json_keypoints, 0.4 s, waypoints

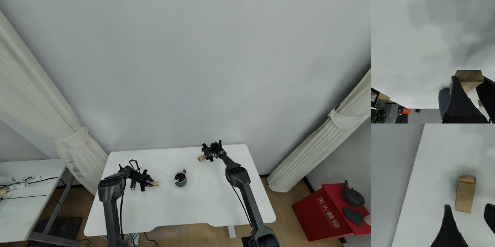R 586 -167 80, 35 22 -91, -84 -35 -41, 47. L 400 241 55, -2 -53 -85, 100 -2 -2, 28. Camera -43 17 1117, 68 -4 -73, -8 -100 -1
{"right": {"points": [543.7, -192.6, 189.1, 614.1, -155.1, 93.5, 557.7, -178.3, 66.2]}, "left": {"points": [402.9, 304.6, 156.5, 424.0, 240.2, 54.6, 376.4, 241.0, 55.4]}}

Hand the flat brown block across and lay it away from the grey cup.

{"right": {"points": [548.4, -198.4, 178.3, 620.1, -162.0, 83.2, 564.4, -186.2, 55.4]}, "left": {"points": [405.8, 306.3, 153.2, 420.9, 241.7, 52.0, 388.7, 241.9, 52.1]}}
